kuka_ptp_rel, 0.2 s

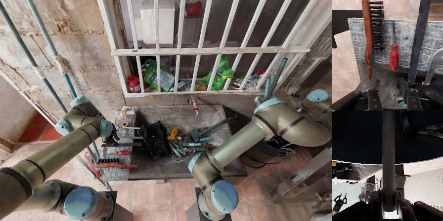R joints 25 -36 47 -34 -93 -181, 330 -719 444, -45 80 -39, -87 -49 -1, 23. L joints 75 -101 131 -113 -117 75, 317 228 434, -22 -40 -89, 97 0 -24, 39. Camera -116 -37 1223, 64 -3 -77, -4 -100 1

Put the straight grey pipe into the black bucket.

R: PTP_REL {A1 -1.56, A2 1.59, A3 1.55, A4 -3.25, A5 3.05, A6 0.38}
R: GRIP(0.3)
L: GRIP(39.5)
